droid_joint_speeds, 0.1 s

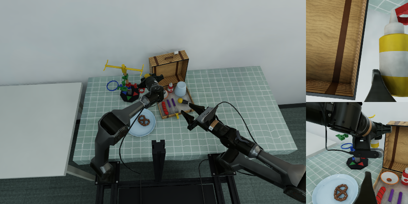R joints 42 43 -18 4 -11 -4, 205 -115 262, 76 64 -12, 64 -77 -8, 49. L joints -45 113 -87 68 53 74, 449 58 204, 85 20 -50, -29 95 -11, 34. Camera -155 49 981, 50 -1 -87, -7 -100 -2

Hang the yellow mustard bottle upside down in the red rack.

[0.00, 0.00, 0.00, 0.00, 0.00, 0.00, 0.50, 0.02, 0.03, 0.02, 0.07, -0.02, 0.03, 1.00]
